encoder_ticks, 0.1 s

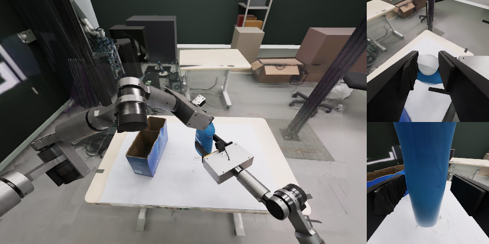R joints 130 -92 -89 -106 8 34 -5, 669 -90 214, 86 47 -20, 48 -88 0, 72. L joints -15 82 -36 -86 -40 76 -36, 687 -76 332, 45 -61 -65, -80 -59 0, 30. Base. Camera 296 -2 680, 72 1 -69, 1 -100 0
3522,1001,1034,845,2138,2439,1993,72,1874,2984,1643,1070,1593,2912,1638,30,0,0,2048

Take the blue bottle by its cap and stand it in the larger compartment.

3451,1021,1031,796,2157,2419,2000,71,1855,2953,1607,1073,1534,2917,1707,0,0,0,2048
